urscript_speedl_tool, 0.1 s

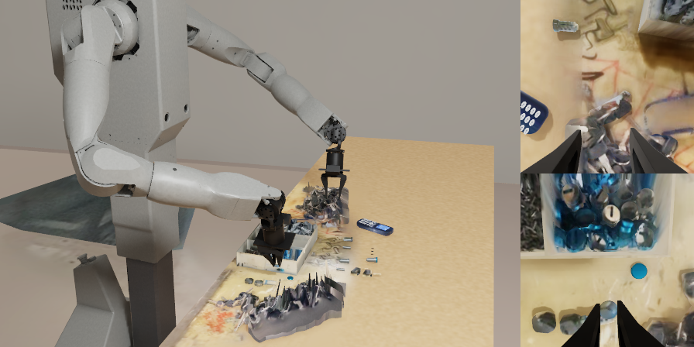R 47 816 1507, 9 96 27, 95 0 -32, 14. L 244 765 1878, -5 95 -32, -99 0 16, 38. Base. Camera 874, 0 34 94, 100 0 0

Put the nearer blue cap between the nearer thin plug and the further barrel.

speedl(in_tool([0.000, -0.004, 0.003, 0.00, 0.00, 0.00]), a=5) # right
rq_move(235) # right
speedl(in_tool([0.000, 0.000, 0.000, 0.00, 0.00, 0.00]), a=5) # left
rq_move(145) # left
set_base([0.000, 0.000, 0.00])
